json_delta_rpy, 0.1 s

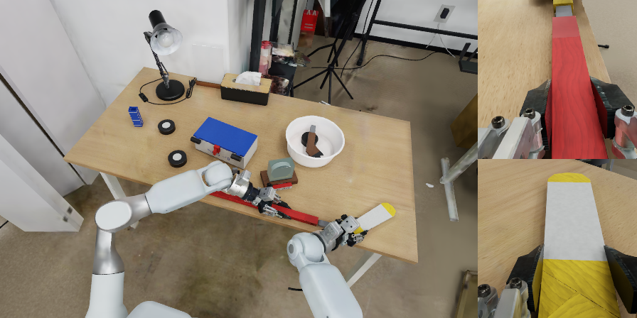R 561 -477 11, 64 -65 -40, -71 -70 1, 50. L 534 -227 11, -3 -91 -41, -100 4 0, 28. Camera 30 -184 952, 58 17 -79, 28 -96 0

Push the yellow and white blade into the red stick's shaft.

{"right": {"position": {"x": -0.3, "y": 2.7, "z": -0.1}, "grip": 0.07}, "left": {"grip": 0.00}}
